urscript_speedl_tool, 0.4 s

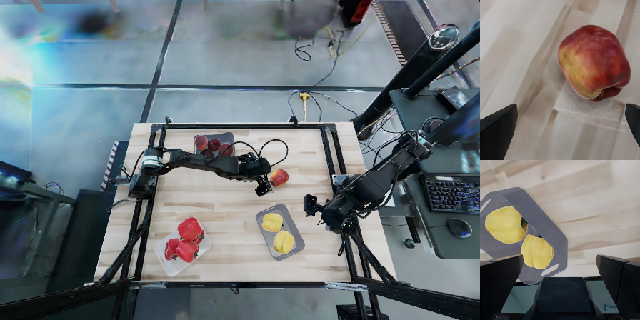R 279 754 114, -25 95 -17, 93 18 -31, 78. L 100 838 316, 56 78 27, 40 2 -91, 80. Camera 932, -1 91 42, 100 1 0

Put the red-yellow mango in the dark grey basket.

speedl(in_tool([0.000, 0.001, 0.000, 0.00, -0.01, -0.01]), a=5) # right
rq_move(7) # right
speedl(in_tool([0.020, 0.048, 0.032, -0.01, 0.03, -0.05]), a=5) # left
rq_move(0) # left
